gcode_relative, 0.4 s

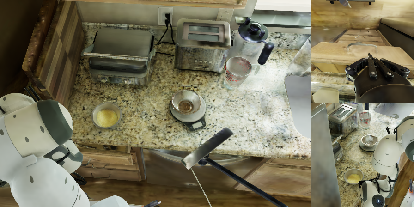R 320 254 -74, 33 -5 -94, 0 100 -5, 1. Camera -30 -193 1040, 51 5 -86, 8 -100 -1

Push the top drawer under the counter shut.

G91 G1 X25.9 Y-2.0 Z-0.3 A0.1 B-4.2 C0.3 S0.0
